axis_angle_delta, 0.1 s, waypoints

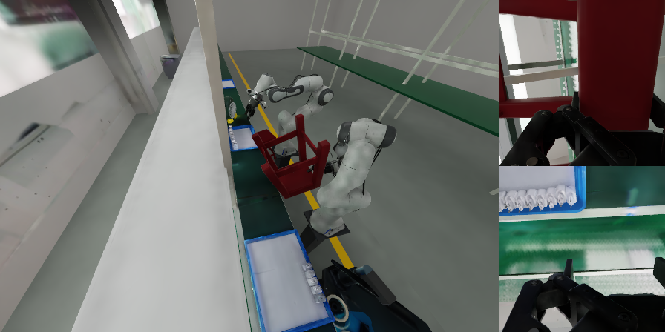R 346 -441 388, 47 2 -88, 1 100 3, 88. L -39 53 131, 94 -8 -32, -31 7 -95, 72. Camera 562 686 1021, -14 -67 -73, -98 21 0

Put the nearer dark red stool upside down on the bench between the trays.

left position: 9.6 -1.3 -0.1; rotation: -0.30 -0.94 -0.16 11.7; gripper: 3.2
